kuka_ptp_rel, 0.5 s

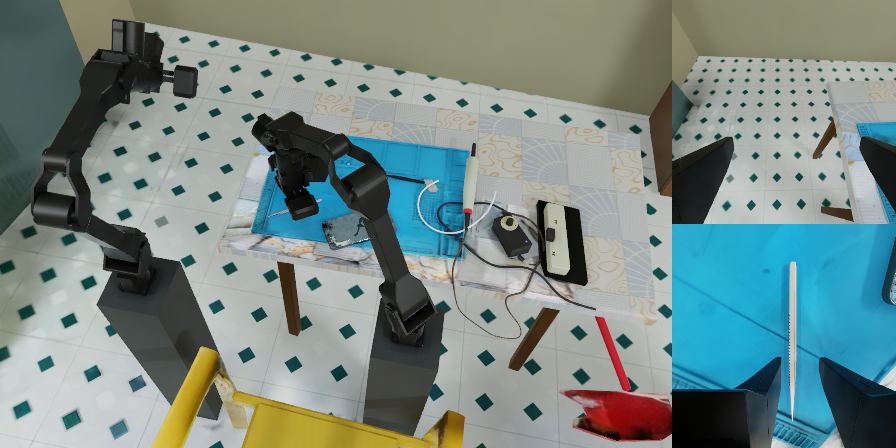R joints 49 123 94 -63 -1 106, 257 7 29, -3 -2 -100, -84 -55 3, 28. L joints 0 70 73 -43 0 1, 354 298 282, 77 0 -64, -1 -100 -1, 86. Camera -535 -261 1148, 56 12 -82, 20 -98 0

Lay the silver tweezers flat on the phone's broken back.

R: PTP_REL {A1 0.10, A2 1.10, A3 0.68, A4 0.42, A5 0.00, A6 0.10}
R: GRIP(28.4)
